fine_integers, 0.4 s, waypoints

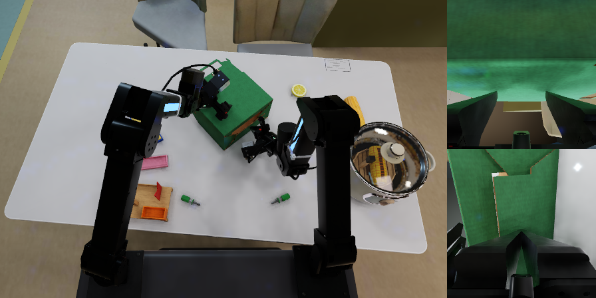R 442 -126 70, 74 48 -48, -40 -26 -88, 0. L 521 -22 136, 44 -60 -67, 81 59 0, 70. Camera -3 -4 912, 40 -2 -92, -4 -100 0
44182,-12574,7025,-18691,10131,-6083,0,52130,-2193,13578,10572,20964,-4800,6994

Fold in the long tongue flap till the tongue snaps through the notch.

45861,-10797,7031,-18502,9268,-5811,0,50378,-1143,11374,10572,21654,-4780,6986
